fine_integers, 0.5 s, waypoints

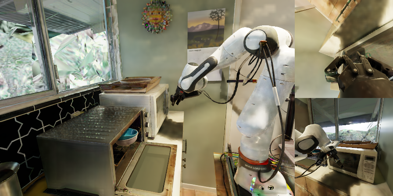R 432 -352 186, 39 -33 -86, 64 77 0, 41. Camera 220 762 499, 36 -91 -23, -93 -36 -4
43155,-35193,18576,9002,24733,-2472,4067

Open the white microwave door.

48418,-44620,16820,8198,24313,-2496,4029
